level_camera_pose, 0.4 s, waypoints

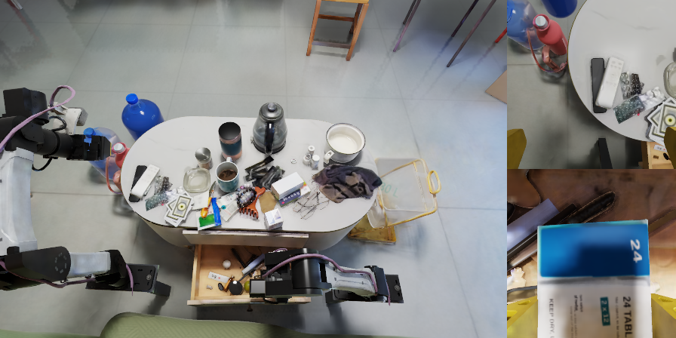R 79 1097 161, 0 91 41, 100 -2 3, 65. L -454 598 405, 2 88 47, 100 -1 -3, 94. Camera 901, -1 87 50, 100 1 0
R520774290500591541600498503065 L386650351502588547600499497094

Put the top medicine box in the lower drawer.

R521779290500591542600499502061
